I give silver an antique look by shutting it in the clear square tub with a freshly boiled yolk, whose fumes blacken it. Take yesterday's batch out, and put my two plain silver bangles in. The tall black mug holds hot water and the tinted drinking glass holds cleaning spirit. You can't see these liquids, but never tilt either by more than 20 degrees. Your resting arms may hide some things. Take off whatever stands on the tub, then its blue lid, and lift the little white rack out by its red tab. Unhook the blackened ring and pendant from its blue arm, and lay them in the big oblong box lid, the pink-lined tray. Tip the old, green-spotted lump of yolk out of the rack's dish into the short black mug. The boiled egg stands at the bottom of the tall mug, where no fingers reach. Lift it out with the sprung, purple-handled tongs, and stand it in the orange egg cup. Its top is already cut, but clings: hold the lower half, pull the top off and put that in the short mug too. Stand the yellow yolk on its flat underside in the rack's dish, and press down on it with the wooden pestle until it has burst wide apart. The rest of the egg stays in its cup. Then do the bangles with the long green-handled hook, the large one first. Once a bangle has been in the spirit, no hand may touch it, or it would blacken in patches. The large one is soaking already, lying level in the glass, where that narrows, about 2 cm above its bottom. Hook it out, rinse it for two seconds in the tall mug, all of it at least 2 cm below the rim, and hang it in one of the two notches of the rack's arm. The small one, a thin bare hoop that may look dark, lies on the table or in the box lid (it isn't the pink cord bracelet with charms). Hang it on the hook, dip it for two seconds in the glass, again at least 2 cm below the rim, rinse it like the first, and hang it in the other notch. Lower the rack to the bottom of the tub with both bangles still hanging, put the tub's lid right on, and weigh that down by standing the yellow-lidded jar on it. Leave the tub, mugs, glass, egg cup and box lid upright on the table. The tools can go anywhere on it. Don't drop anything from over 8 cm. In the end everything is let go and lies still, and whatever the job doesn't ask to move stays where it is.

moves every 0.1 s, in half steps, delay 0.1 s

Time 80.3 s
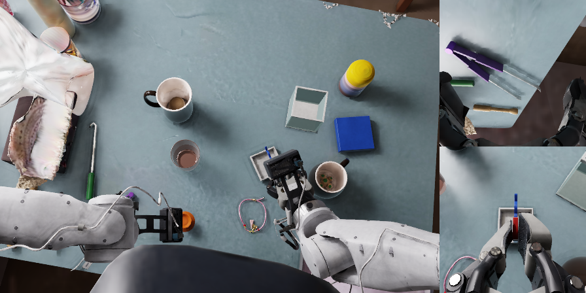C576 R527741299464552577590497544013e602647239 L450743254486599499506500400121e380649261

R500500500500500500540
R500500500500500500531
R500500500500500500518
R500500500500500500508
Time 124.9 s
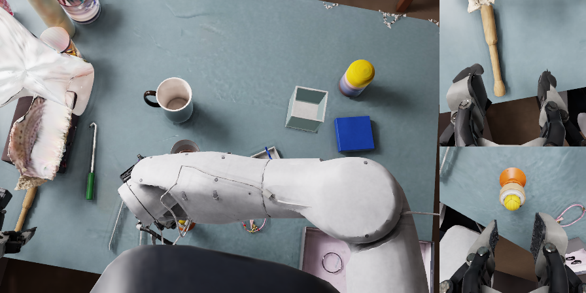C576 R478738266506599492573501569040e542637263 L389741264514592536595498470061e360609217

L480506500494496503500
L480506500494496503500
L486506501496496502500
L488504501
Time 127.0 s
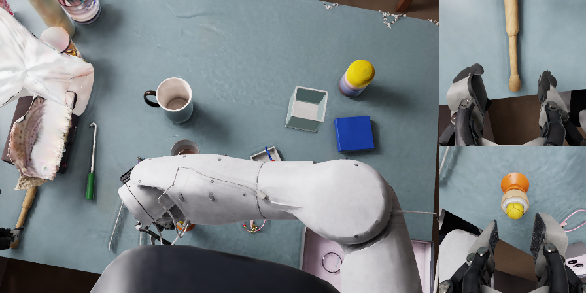C576 R478742265506599491573501569040e540640263 L383744264509595531597500475061e359610217

R500512502
R502514500
R502514500
R500516500e504522498
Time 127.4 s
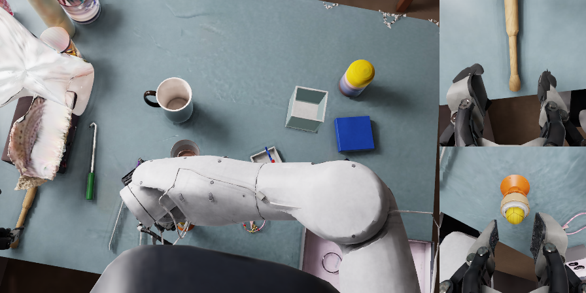C576 R478745265506599491573501569040e540642263 L383744264509595531597500475061e359610217

R500516500e504522498
R500508496
hold
R500498504
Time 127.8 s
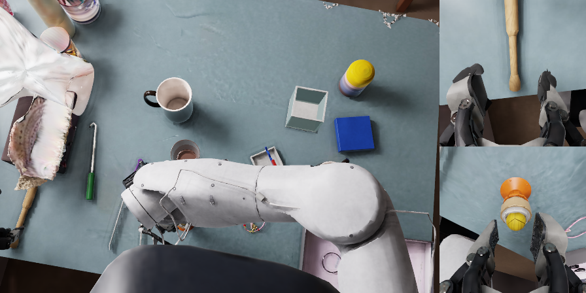C576 R478747265506599491572501569040e540644262 L383744264509595531597500475061e359610217

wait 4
R500500502500500500495
R500500502500500500495
R500500502500500500494
R500500500500500500494
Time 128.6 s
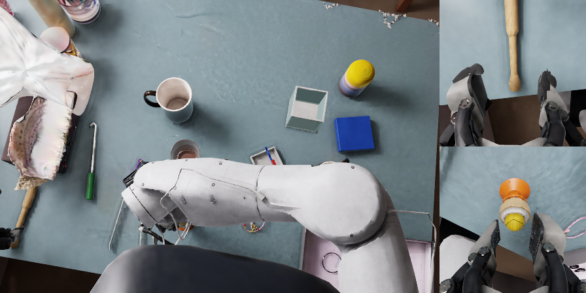C576 R478747265506599491573501569035e540644262 L383744264509595531597499475061e359610217

R500500500500500500494
R500500500500500500494
R500500500500500500494
R500500500500500500494
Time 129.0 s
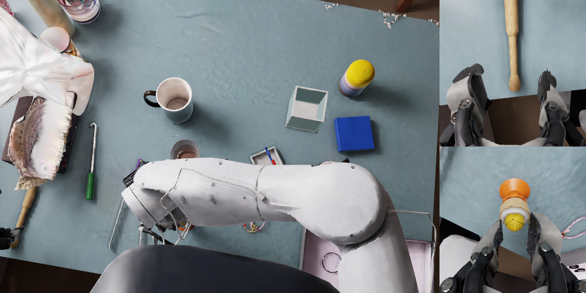C576 R478747265506599491573501569027e540644262 L383744264509595531597499475061e359610217

R500500500500500500494
R500500500500500500494
R500500500500500500494
R500500500500500500494
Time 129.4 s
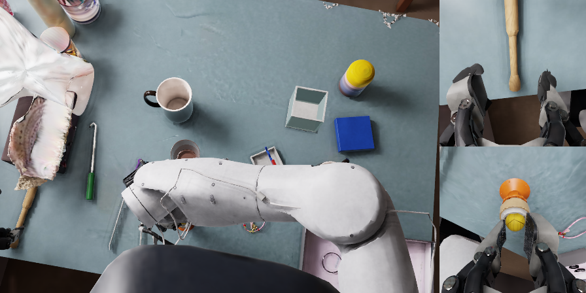C576 R478747265506599491573501569021e540644262 L383744264509595531597499475061e359610217

R500500500500500500495
R500500500500500500495
R500500500500500500507
hold
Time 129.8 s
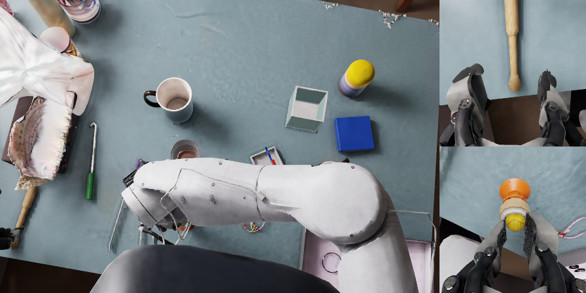C576 R478747265506599491573501569021e540644262 L383744264509595531597499475061e359610217

hold
hold
R500488500
R500476500
R507460507
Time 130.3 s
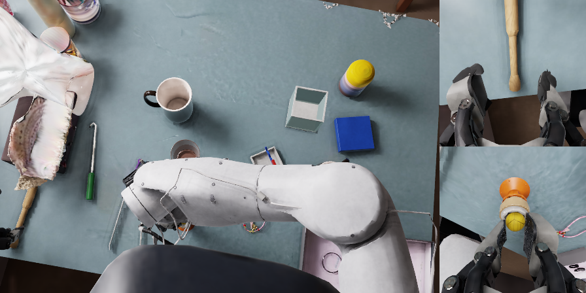C576 R478745265506599491573501569021e542643263 L383744264509595531597499475061e359610217

R514452517500504502500
R532466537500506502500
R545484550498508502500
R552494555498510502500
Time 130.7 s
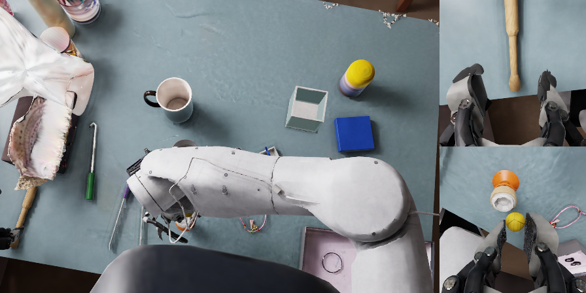C576 R483738271504599490575503567021e547639263 L383744264509595531597499475061e359610217

R536498539500508502500e534504499
R534498537500506502500e532508499
R538500540496508502500
R550500555498510502500
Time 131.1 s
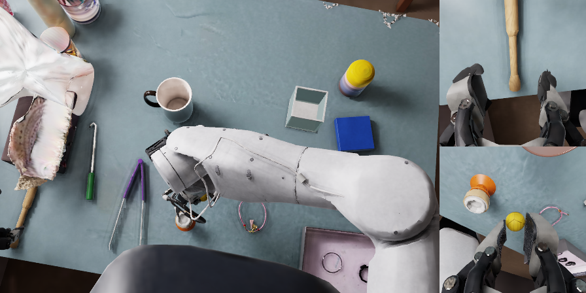C576 R491738280502599489578505563021e554639263 L383744264509595531597499475061e359610217

R534500537500508502500
R536500537500508500500
R543500546498508502500
R554500559498510502500
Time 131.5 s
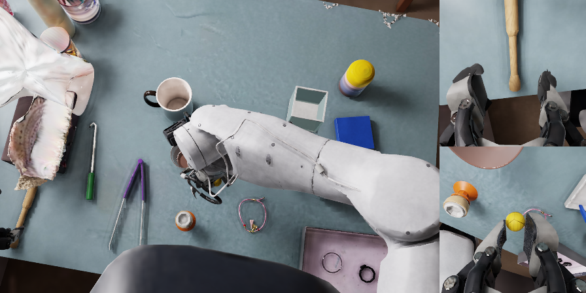C576 R498738288500599488581507559021e558639263 L383744264509595531597499475061e359610217

R536500539498506500500
R534502537498506500500
R541502544498508502500
R554504555498512502500
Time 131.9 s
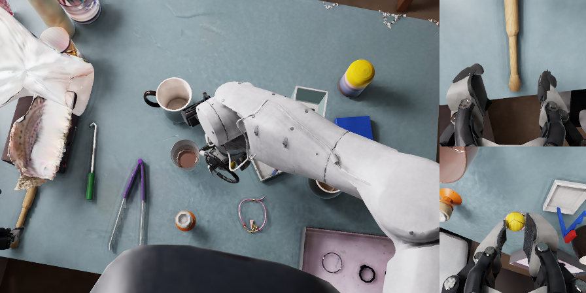C576 R506738297498599487583509555021e561640262 L383744264509595531597499475061e359610217

R536504535498508502500
R533514533498508502500
R534522535498506502500
R538524538498508500500
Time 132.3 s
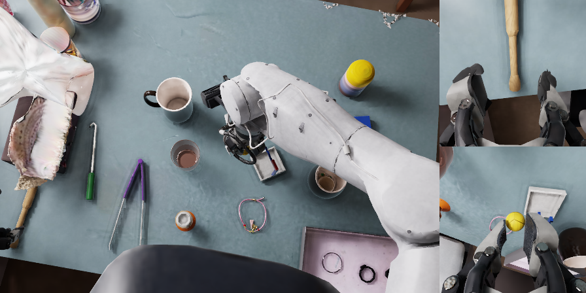C576 R514740305495599487586511550021e562642262 L383744264509595531597499475061e359610217

R529520527498506500500
R516512516
R511516511500504500500
R507518509
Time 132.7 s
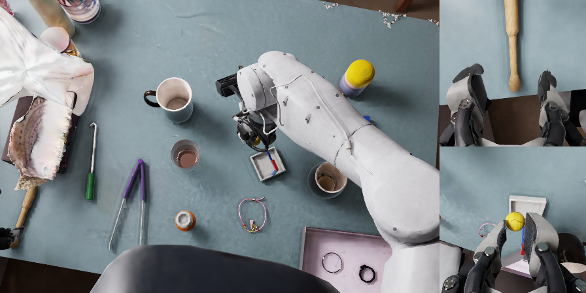C576 R518742310495599486587511547021e561644262 L383744264509595531597499475061e359610217

R509520507498502502500
R507516505
R507514505500504500500
R502514504
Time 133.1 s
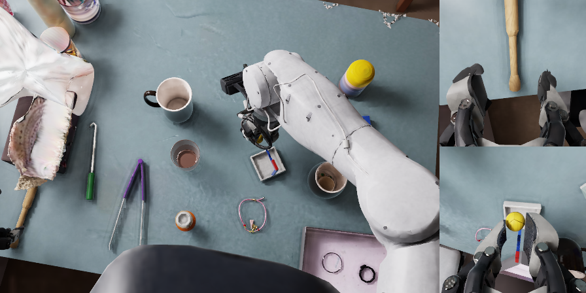C576 R520746311494599486588512545021e559647262 L383744264509595531597499475061e359610217

R505514506
R505514506
R502510504498500500500
R500504500
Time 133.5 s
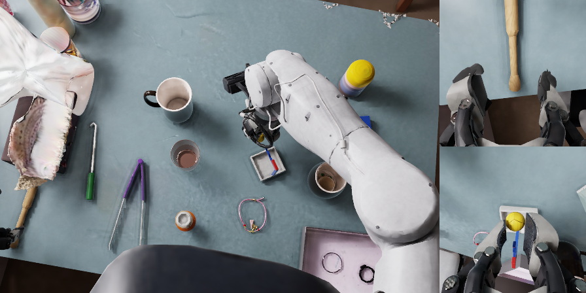C576 R521748313494599486589512545021e558648262 L383744264509595531597499475061e359610217

Re496492502
Re498490502
hold
hold
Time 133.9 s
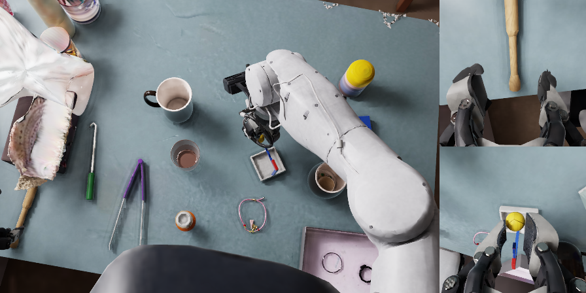C576 R521748312494599485589513544021e558648262 L383744264509595531597499475061e359610217

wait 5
R504516481
R508530463
R517530450
R515520454
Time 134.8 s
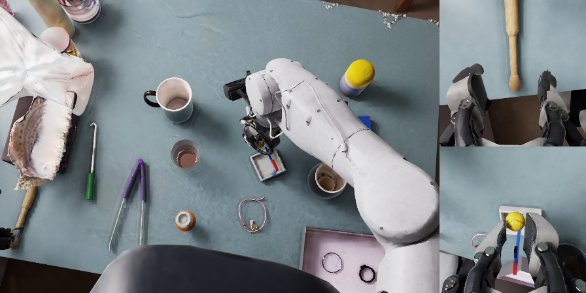C576 R522752307493599486589513545021e561648261 L383744264509595531597499475061e359610217

R513510467
R510510475
R510512479
R510512481
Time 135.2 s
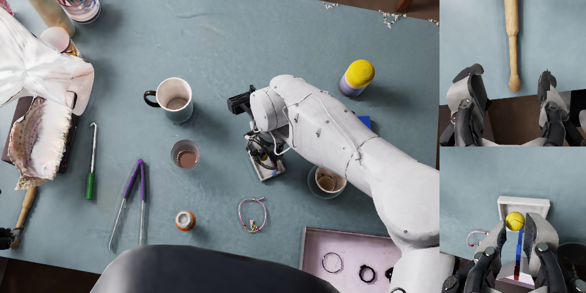C576 R523754302493599485588513545021e566648260 L383744264509595531597499475061e359610217

R508510483
R505506489
R503510492
R502514496
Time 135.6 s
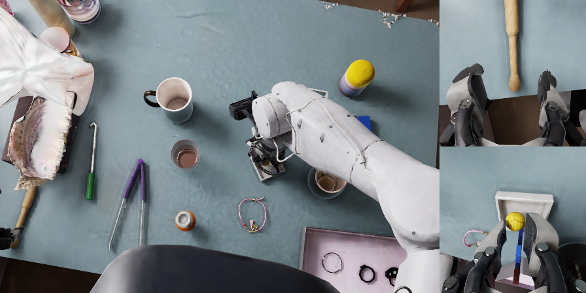C576 R524755300493599486588513545021e568648259 L383744264509595531597499475061e359610217

R501518494
R502514496
R502508496
R502504498
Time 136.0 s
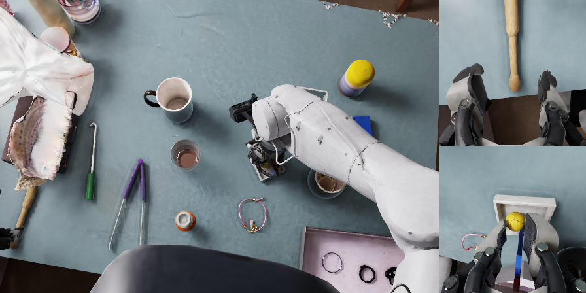C576 R524757299493599485589513545021e568649259 L383744264509595531597499475061e359610217

hold
hold
R502502498500498500514
R502500500500498500511
R500500500500500500507
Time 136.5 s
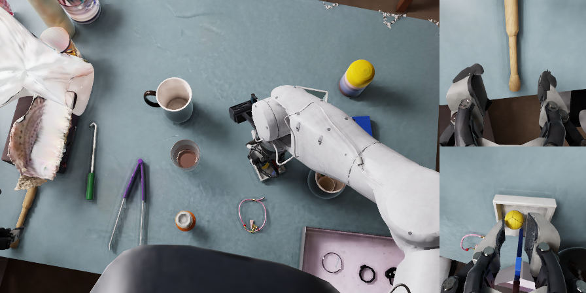C576 R524758299493599485588513545031e568649259 L383744264509595531597499475061e359610217

hold
hold
hold
R504470502 L502514504500498500479
R506440501 L505530508500496500479
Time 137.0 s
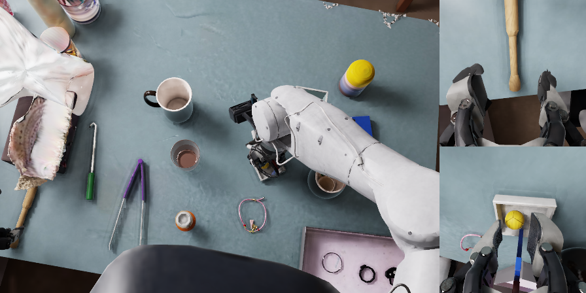C576 R525757298494599485588513545031e569648259 L383745264508595531597499475055e359611218

R505448506 L505524506500498500485
R503448506 L503526508
R506440501 L501534510
R505432508 L503536510
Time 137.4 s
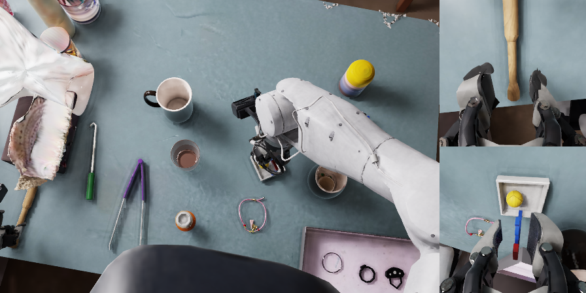C576 R526745299494599485588513545031e573642259 L384751266508595531597499476041e358617220

R503452506e521480494 L501524506
R512468495511496507500e550484479 L501524506
R517478486517494512500 L501526506
R522480482517494512500 L501524506
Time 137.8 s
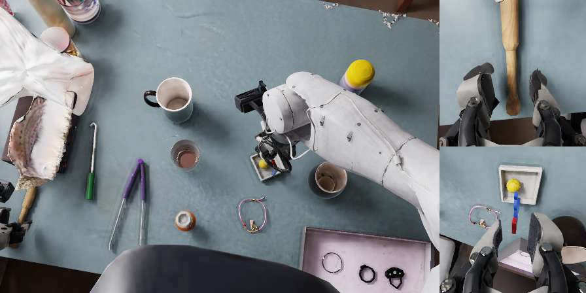C576 R528738299490599491587513548031e580637256 L385756267509595531597499476041e358622221

R511486489511496509500 L498514504
R509490491509496507500 L498506500
R509492491509496507500
R511492491509496505500
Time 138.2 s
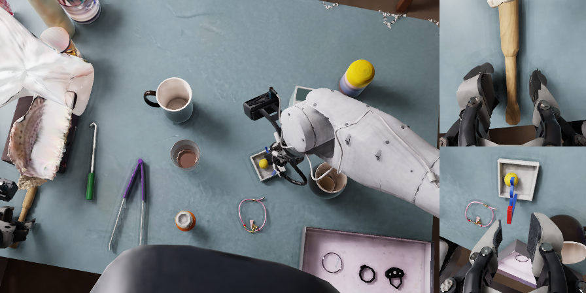C576 R530737297485599498585514551031e588635252 L385758268509595531597499476041e358625222

R511494491509496505500
R509496491507496505500
R509496491507496505500
R509496491509496505500
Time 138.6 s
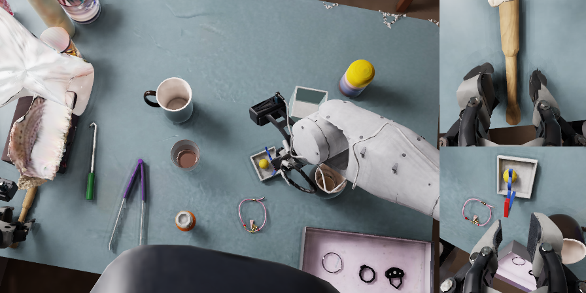C576 R532736296481598504583514554031e594635247 L384758268508595531597499476041e358625222

R507496493504498504500
R504498496
hold
hold
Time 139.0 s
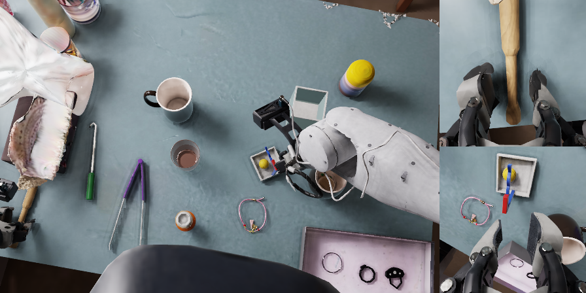C576 R533735295479598506582514555031e596634246 L384758268508595531597499476041e358625222

hold
L500500500500498500460
L500500500500498500460
L500500500500500500473
L502500500500500500489
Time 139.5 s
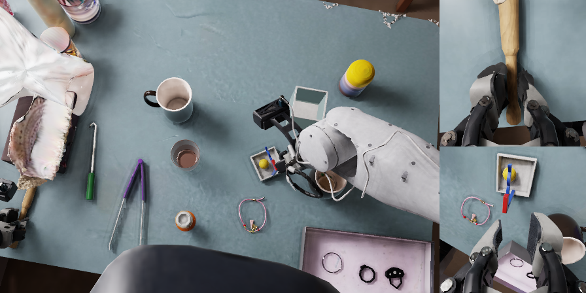C576 R533735295479598506582514555031e597634245 L384758268508595531597500476012e358624222

L502500500500500500489
L502500500500500500489
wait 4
R513494491513496509500 L503486488
R526490479524492516500 L502472476
R539490470528490519500 L507472455
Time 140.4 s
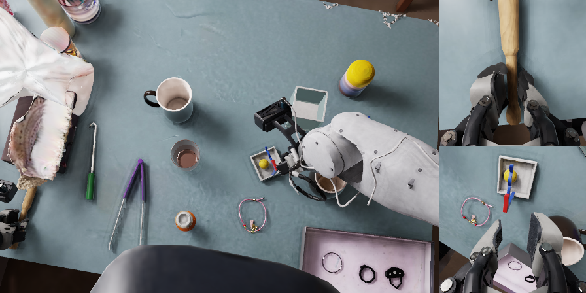C576 R535734294474596514580514559031e602634239 L385756266508595531597500476012e358622222

R537488468530490519500 L516478442
R539486466528490519500 L519488448498512498490
R537486466528490521500 L515492468498524500490
R539488468530492521500 L509496491500532500490
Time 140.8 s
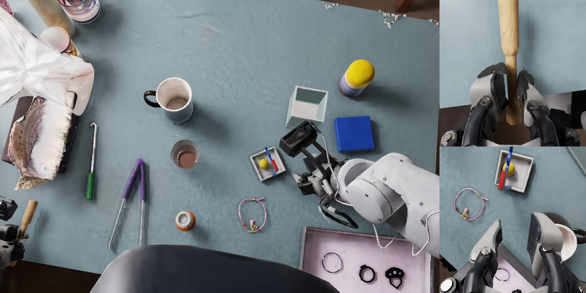C576 R541731289460587529573511568031e613635222 L388753257510595531595500470012e358618220

R539490468528492521500 L508498501500536500490
R539490466528490521500 L501500508500536502490
R541490468528490519500 L501502510500536502490
R541492466528492519500 L501502510500536500490
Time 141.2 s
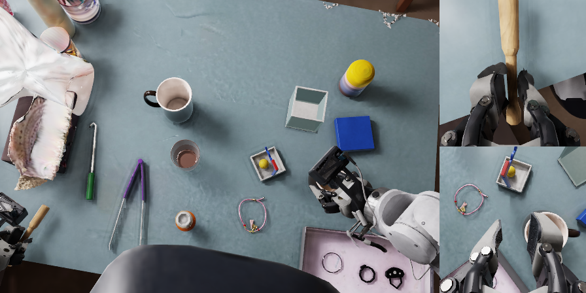C576 R548727284445572542565505576031e619638201 L391752256517595527584500446012e358617220

R541492470528492521500 L503502510500536500490
R543494469526492519500 L503502510500536502490
R541496472524494516500 L503502512500534502490
R526500481513498511500 L501500510500520500490
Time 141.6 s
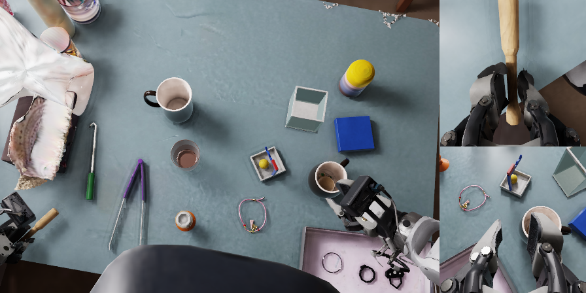C576 R555723278431550552558496581031e620640187 L393753256524595520565500424012e358618221

R513506491 L501500510502522500490
R504504498 L505500512502532500490
R502504498 L506500516502536500490
R502504498 L506500516502536500490
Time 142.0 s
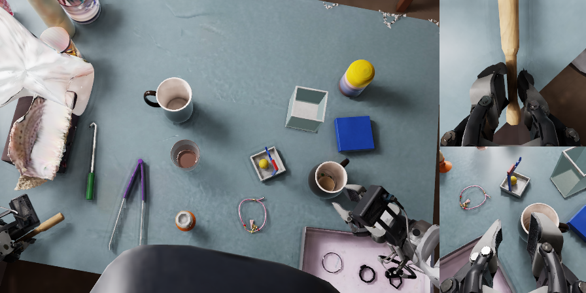C576 R556724277430548553558496581031e620640185 L394753256528595515548500412012e358620221

L506502516502536500490
L506502516502536500490
L501508514502522500490
L499512510502506500490
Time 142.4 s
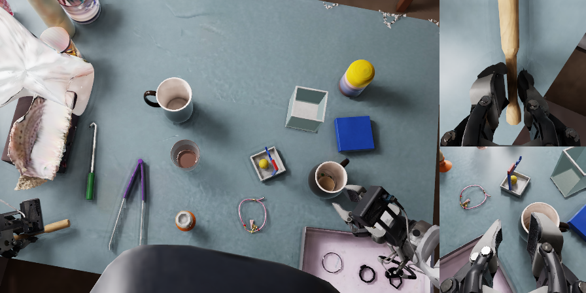C576 R556724277430548552558497581031e620640185 L395754257531595509526500404012e358622222

L498512504
L498510504500502500490
L498512502
L498512502
